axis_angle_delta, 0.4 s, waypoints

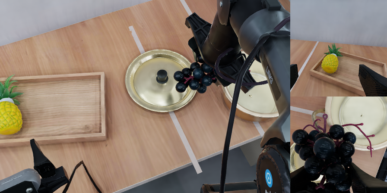R 236 -225 134, 15 -6 -99, -95 -27 -13, 57. L 180 166 153, 96 7 -28, 9 -99 6, 92. Camera -30 8 654, 43 -16 -89, -34 -94 0

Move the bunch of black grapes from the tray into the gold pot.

right position: -3.1 -9.8 -0.3; rotation: 0.08 0.03 -1.00 27.7; gripper: 5.1
left position: 0.0 0.0 0.0
